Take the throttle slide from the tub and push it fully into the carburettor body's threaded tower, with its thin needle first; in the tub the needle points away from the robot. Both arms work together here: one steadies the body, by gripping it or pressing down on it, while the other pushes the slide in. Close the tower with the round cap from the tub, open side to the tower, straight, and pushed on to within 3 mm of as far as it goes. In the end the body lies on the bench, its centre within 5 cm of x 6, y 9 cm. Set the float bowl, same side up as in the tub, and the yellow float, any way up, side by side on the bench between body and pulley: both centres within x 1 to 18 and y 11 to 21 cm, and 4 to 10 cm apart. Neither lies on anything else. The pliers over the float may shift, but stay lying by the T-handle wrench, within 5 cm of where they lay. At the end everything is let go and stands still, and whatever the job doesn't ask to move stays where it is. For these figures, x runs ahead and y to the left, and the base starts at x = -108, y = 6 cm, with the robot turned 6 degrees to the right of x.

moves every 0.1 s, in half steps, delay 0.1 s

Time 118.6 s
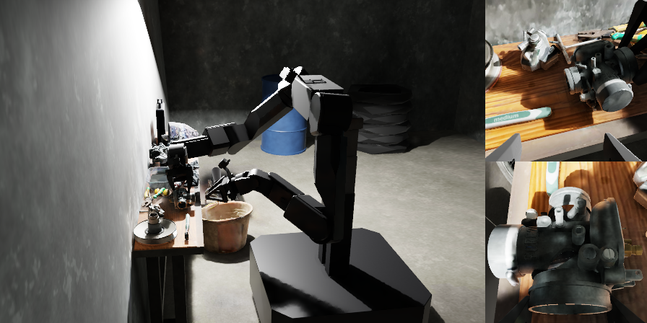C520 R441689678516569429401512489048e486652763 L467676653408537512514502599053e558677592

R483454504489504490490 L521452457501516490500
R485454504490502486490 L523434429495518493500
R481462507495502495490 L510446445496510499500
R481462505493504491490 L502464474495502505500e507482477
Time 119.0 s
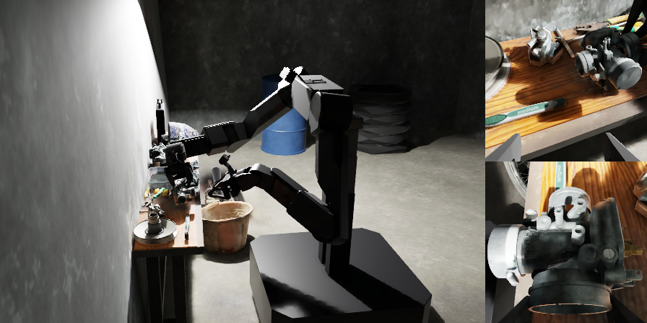C520 R442685678522563426403522490048e485649763 L471669643413544521524500597053e559669579

R487456506489506480490 L502486502
R485460506489504478490 L501490504
R483466508491504478490 L504492503
R481472505494506483490 L504494503
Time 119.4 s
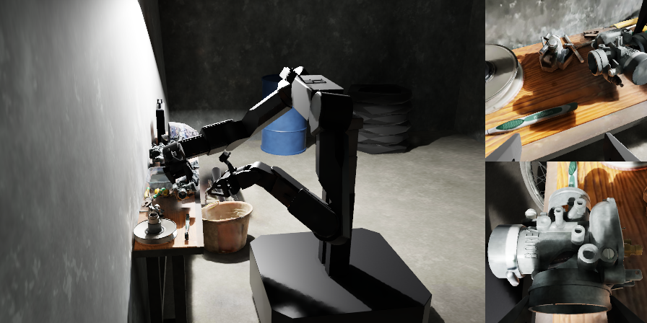C520 R443682678530554422408538490048e483648763 L471668643413544522525501597053e560667576

R484472502496506485490 L504494503
R484470502495502495490
R482470501
R477470503498500516490
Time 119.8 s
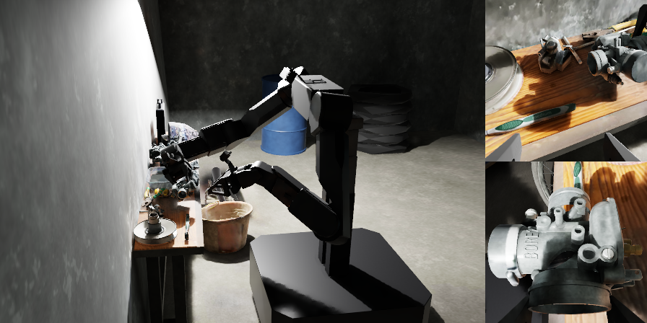C520 R444682679535550421413548492048e482647763 L471667643413543522525501597053e560667576

R478472501498500526490
R476466497497498534490
R478462497494498540490
R480476499498498538490
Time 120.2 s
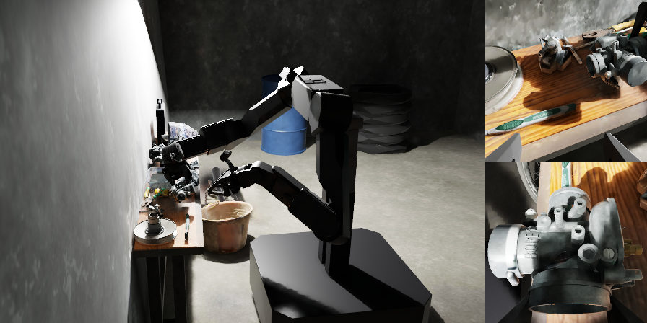C520 R442684679527559424406533492048e483647763 L471667643413543522525501597053e560667576

R484482498501498536490
R486494498503498533490
R487492494502496529490
R487490492499498522490
